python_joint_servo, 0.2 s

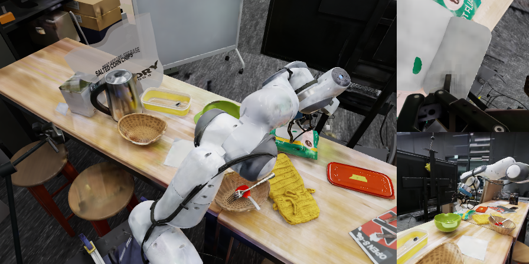R joints -1 33 3 -79 28 127 20, 784 99 99, 27 41 -87, 48 72 49, 89. Camera -95 -254 860, 45 52 -73, 75 -66 0
arm.servo_j([-0.021, 0.570, 0.058, -1.387, 0.493, 2.209, 0.349])
arm.gripper.move(0.089)

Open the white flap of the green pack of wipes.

arm.servo_j([-0.019, 0.605, 0.058, -1.332, 0.489, 2.195, 0.360])
